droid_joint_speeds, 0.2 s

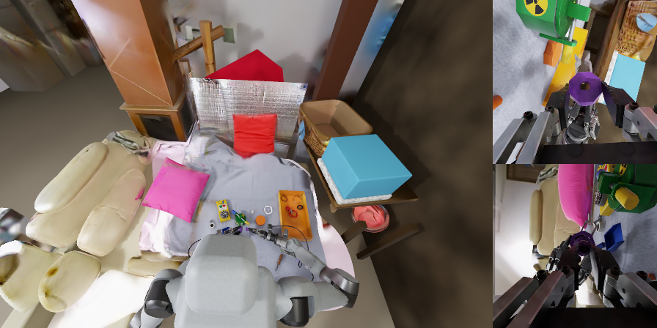R joints -45 38 -32 79 109 -26 -43, 404 -69 118, 32 94 -13, 5 -15 -99, 16. L joints 77 -66 -7 -94 -119 27 4, 405 -7 110, 61 -78 -14, 36 12 93, 36. Camera -60 -49 1330, 65 2 -76, 5 -100 2

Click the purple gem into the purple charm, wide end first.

[0.09, 0.18, -0.04, -0.08, -0.07, -0.06, 0.06, 1.00, 0.00, 0.00, 0.00, 0.00, 0.00, 0.00, 0.00, 1.00]
